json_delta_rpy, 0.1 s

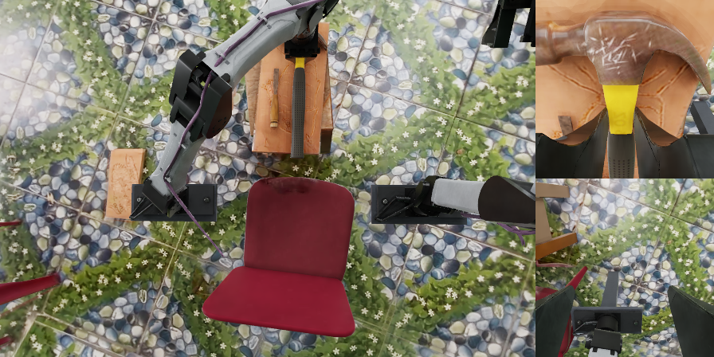R 271 -355 666, 46 0 -89, 1 -100 1, 87. L 355 -13 403, 21 0 -98, -2 -100 0, 23. Camera 0 5 1219, 7 7 -100, 1 -100 -7

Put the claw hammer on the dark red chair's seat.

{"left": {"position": {"x": -1.4, "y": -1.3, "z": 12.3}, "rotation": {"roll": -0.4, "pitch": -0.3, "yaw": -0.2}, "grip": 0.00}}
